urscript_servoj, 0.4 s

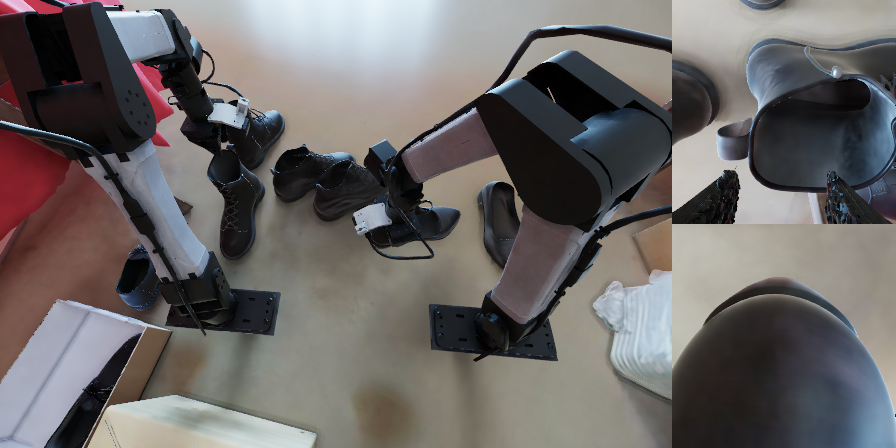R joints 37 109 48 -29 0 -74, 223 -87 99, 0 -1 -100, 94 35 0, 75. L joints 14 118 92 -67 1 103, 365 338 216, -5 -3 -100, -100 0 5, 44. Camera -78 -1 719, 44 8 -89, 9 -100 -4
servoj([0.6440, 1.9048, 0.8430, -0.5087, -0.0035, -1.3000]) # right
rq_move(52) # right
servoj([0.2367, 2.0558, 1.6056, -1.1743, 0.0128, 1.8025]) # left
rq_move(134) # left

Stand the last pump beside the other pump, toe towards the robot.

servoj([0.6440, 1.9048, 0.8430, -0.5161, -0.0035, -1.3009]) # right
rq_move(160) # right
servoj([0.2399, 2.0084, 1.6363, -1.1725, 0.0256, 1.8070]) # left
rq_move(133) # left
